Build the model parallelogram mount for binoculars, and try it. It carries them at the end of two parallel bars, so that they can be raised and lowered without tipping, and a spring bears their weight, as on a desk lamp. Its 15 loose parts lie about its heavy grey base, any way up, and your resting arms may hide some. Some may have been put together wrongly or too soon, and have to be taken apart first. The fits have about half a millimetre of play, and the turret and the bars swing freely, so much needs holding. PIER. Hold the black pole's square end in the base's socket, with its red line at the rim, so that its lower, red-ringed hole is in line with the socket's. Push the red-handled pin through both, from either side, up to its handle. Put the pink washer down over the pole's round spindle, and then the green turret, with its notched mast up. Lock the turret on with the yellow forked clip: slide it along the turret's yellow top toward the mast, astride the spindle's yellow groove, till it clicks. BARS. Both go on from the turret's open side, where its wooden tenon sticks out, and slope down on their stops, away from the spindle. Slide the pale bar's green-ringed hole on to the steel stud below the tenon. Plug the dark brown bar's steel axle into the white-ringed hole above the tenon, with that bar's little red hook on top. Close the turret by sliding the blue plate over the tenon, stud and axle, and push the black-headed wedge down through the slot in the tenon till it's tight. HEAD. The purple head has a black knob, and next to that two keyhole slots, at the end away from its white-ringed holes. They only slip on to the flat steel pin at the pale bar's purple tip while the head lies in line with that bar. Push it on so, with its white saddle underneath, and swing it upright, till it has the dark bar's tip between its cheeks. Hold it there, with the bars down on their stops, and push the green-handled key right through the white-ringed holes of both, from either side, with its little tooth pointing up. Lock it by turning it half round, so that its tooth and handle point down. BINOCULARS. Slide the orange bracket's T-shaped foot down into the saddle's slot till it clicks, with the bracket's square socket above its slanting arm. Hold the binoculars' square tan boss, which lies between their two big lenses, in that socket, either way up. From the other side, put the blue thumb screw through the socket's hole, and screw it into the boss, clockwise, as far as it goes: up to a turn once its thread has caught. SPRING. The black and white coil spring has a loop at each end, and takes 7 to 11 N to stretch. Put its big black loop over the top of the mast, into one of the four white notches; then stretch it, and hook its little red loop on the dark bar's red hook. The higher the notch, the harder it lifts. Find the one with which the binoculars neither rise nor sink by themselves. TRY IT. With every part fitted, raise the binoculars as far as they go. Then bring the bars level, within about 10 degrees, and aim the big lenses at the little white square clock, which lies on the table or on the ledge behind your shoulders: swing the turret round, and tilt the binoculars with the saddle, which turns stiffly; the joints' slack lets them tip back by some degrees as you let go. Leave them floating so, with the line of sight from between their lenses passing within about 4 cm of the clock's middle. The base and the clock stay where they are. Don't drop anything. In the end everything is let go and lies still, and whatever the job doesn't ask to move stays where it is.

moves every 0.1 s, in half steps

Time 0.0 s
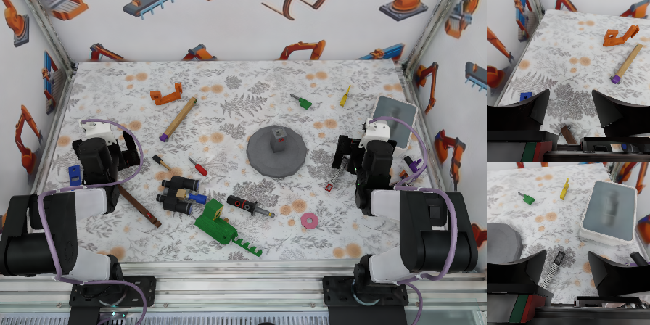C561 R582724386512540591599499488092 L411721387478539590597500524092

R471498492498488496460
R440496485496476492460
R444494485497476491460
R438486476498472489477
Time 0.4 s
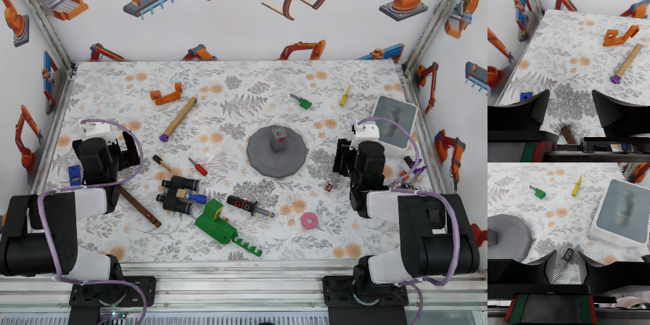C561 R575724385504542591600497497041 L411721387478539590597500524092

R435484471498468486485
R440486470498470486500
R435486464498464486500
R435490457497462483500
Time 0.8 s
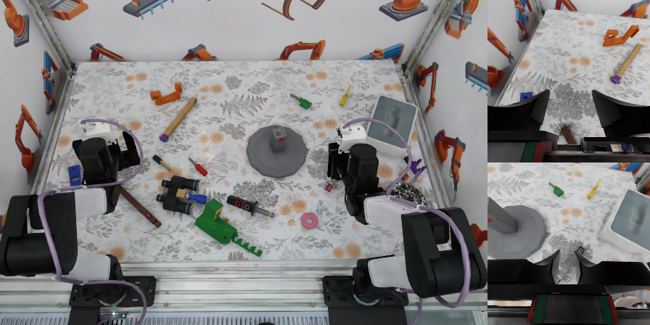C561 R566722381493542590599492512032 L411721387478539590597500524092

R443492460496466485500
R439490455497464483500
R439492448497462483500
R450494453498466486500
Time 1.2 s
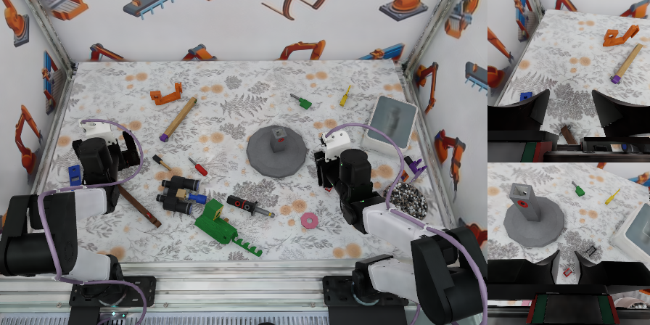C561 R556719375479544588594486530032 L411721387478539590597500524092

R451494448498464486500
R448498442497462483500
R452500447496466485500
R452498442499462484500
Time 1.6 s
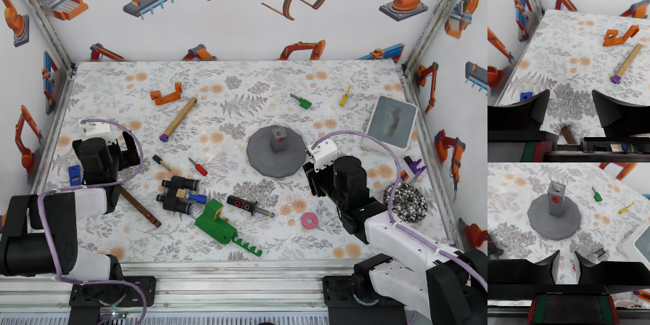C561 R548718368467545583587481545032 L411721387478539590597500524092

R451502437498460482500
R459502447499466484500
R455504442500464486500
R454510436500462483500
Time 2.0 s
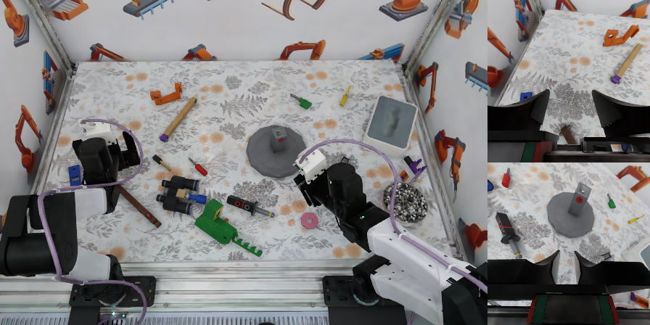C561 R541717360456548576576475560032 L411721387478539590597500524092

R465508446500468486500
R461508444503464485500
R458514441503462485500
R464514450504468488500
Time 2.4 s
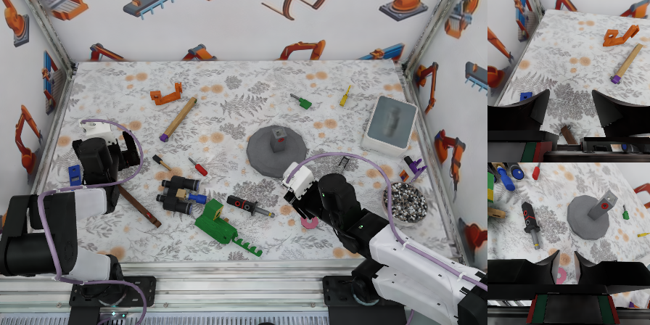C561 R533719351445550567562471573032 L411721387478539590597500524092

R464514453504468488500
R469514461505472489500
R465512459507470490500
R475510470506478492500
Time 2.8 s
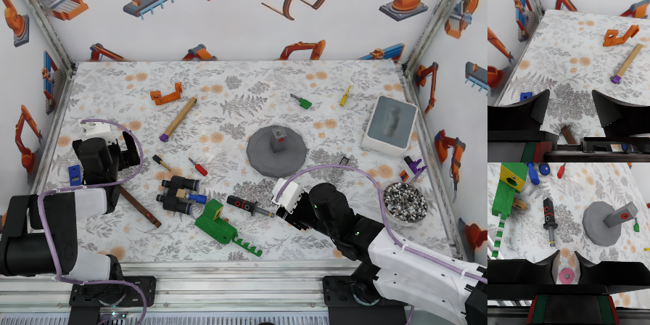C561 R528721344438553559549467581032 L411721387478539590597500524092

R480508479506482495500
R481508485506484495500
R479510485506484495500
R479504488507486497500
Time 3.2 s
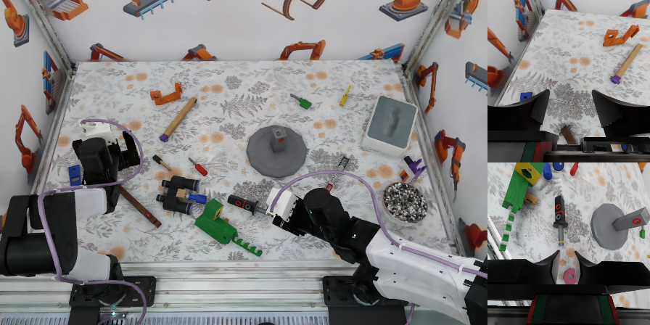C561 R526724341437555554542466584032 L411721387478539590597500524092

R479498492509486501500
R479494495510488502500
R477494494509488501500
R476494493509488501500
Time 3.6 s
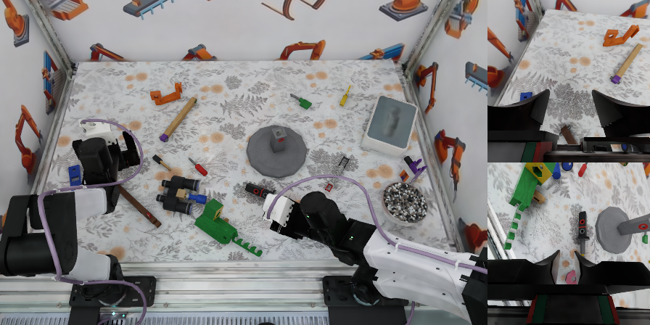C561 R524726339435557551537465586032 L411721387478539590597500524092

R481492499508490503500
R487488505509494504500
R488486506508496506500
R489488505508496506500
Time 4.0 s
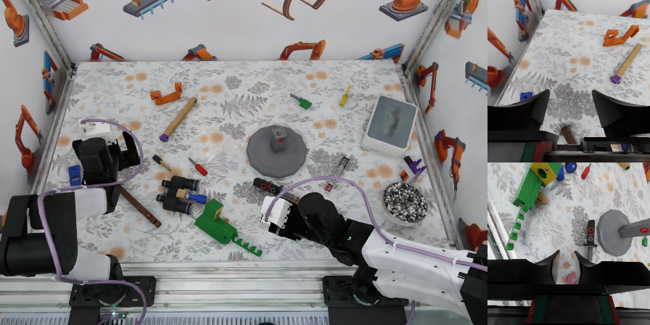C561 R523726338434556550534464587032 L411721387478539590597500524092

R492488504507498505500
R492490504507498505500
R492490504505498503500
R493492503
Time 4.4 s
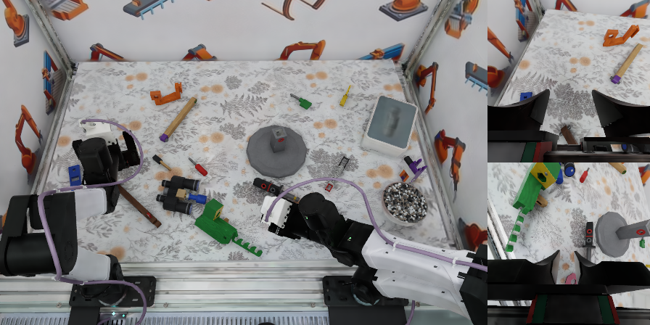C561 R522725339433554550534462586032 L411721387478539590597500524092

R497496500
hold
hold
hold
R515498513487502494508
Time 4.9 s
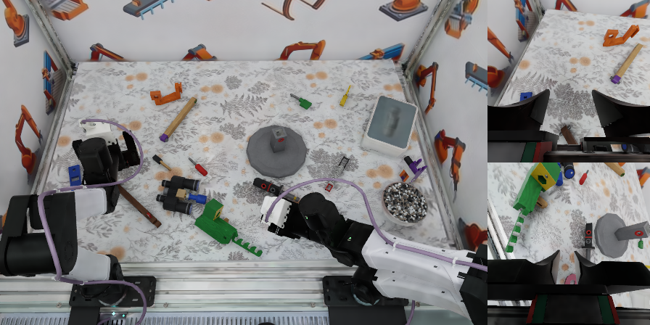C561 R522724339432554551534462586032 L411721387478539590597500524092

R529496528473504486508
R548486536460508484506
R553476532453506487500
R557480513447502492500
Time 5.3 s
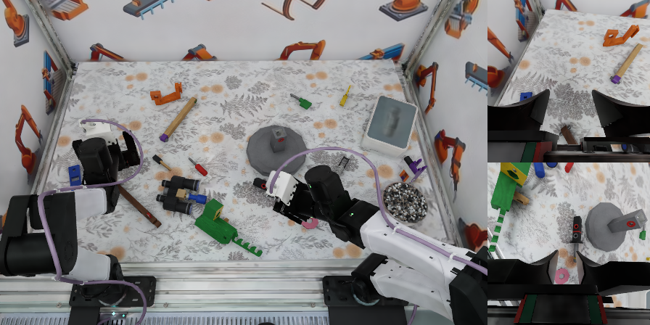C561 R529720349439563548540472587040 L411721387478539590597500524092

R556492497443500494500
R540502481452496496500
R529506479453498501500
R524508483455500505500
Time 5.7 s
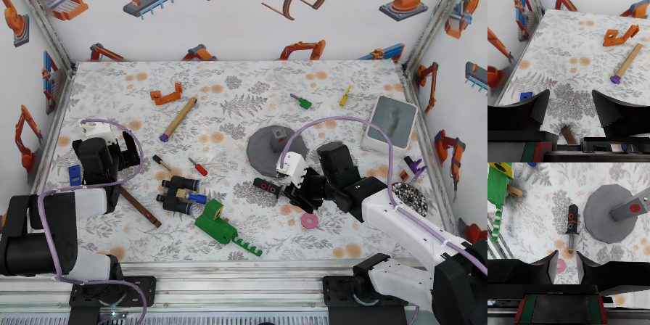C561 R535720351441572536542490590040 L411721387478539590597500524092

R523502494459504506500
R515502496465502508500
R505502493470500508500
R502506494474502509500
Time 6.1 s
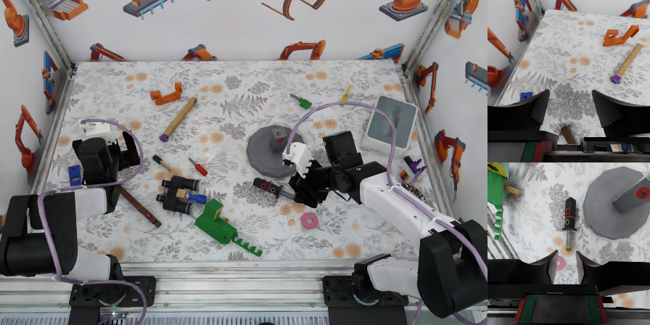C561 R538722353440575528545502589040 L411721387478539590597500524092

R501506496474502509500
R501504498477504508500
R500500503479506510500
R501498498481504509500
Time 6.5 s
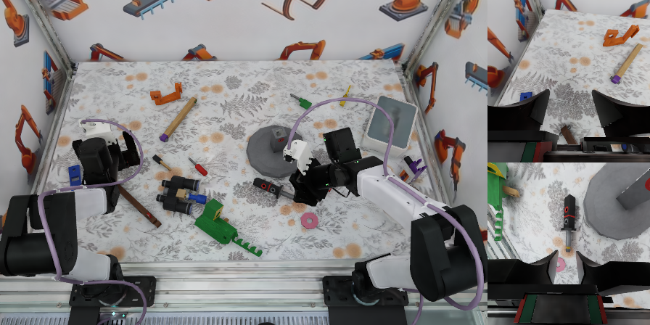C561 R538724354439575524546510588040 L411721387478539590597500524092

R501492496485504507500
R499488494488504506500
R499488494489502505500
R499488494489502505500
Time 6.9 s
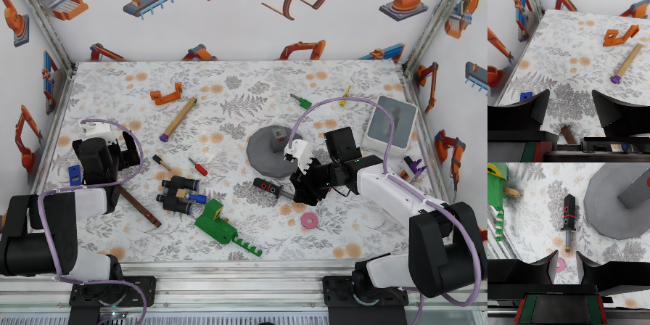C561 R538725354438575523546511588040 L411721387478539590597500524092

R499488494489504505500
R501492491489504502500
R502500487489502502500
R502504490490502500500
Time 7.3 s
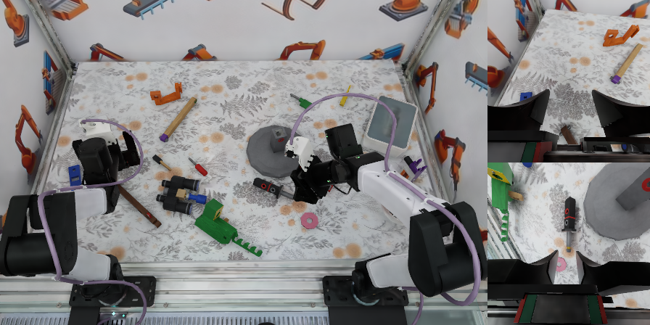C561 R538723354437575521546514587040 L411721387478539590597500524092

R502504494494502501500
hold
hold
hold
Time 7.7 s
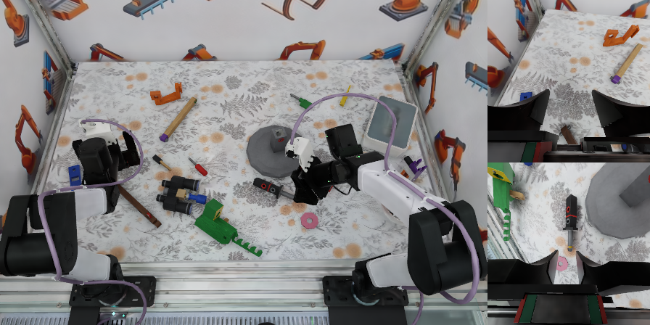C561 R538723353437575520547517587040 L411721387478539590597500524092

hold
R491516506
R485532511504500498500
R485532511
R482540512507500497500
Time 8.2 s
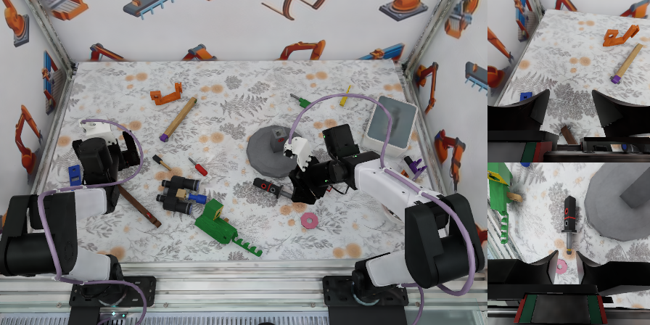C561 R537725354437575519547518586040 L411721387478539590597500524092

R483540510507500497500
R485544511508500496500
R489538512508502496500
R489532512508502496500
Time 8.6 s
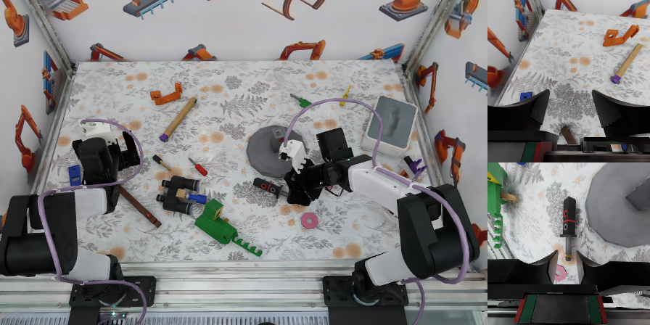C561 R534730355436574520547518586040 L411721387478539590597500524092

R490528510508502496500
R493528507506500495500
R492530504505500496500
R493532503505500496500
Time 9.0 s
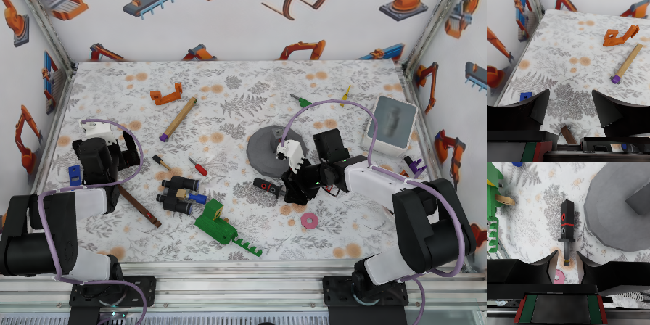C561 R533731357436574521547517586040 L411721387478539590597500524092

R492530501505500496500
R494524501505500493500
R497518500506500495500
R500516500506500495500
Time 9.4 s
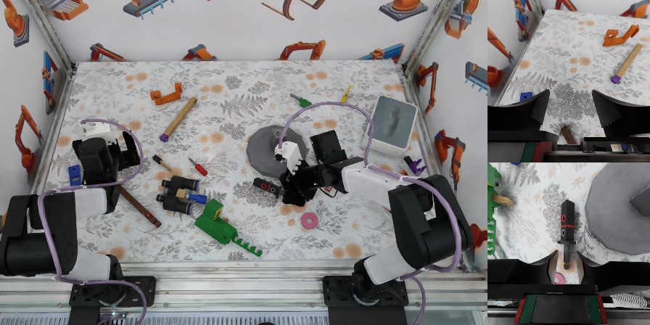C561 R532733357436574520547517586040 L411721387478539590597500524092

R502516501505500496500
R501516498503500495500
R501516498503500495500
R501514498
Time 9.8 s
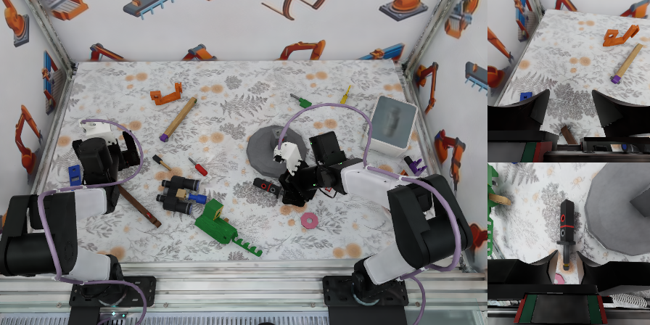C561 R532734357437575521547515587040 L411721387478539590597500524092

R501510498
R502504501
hold
hold
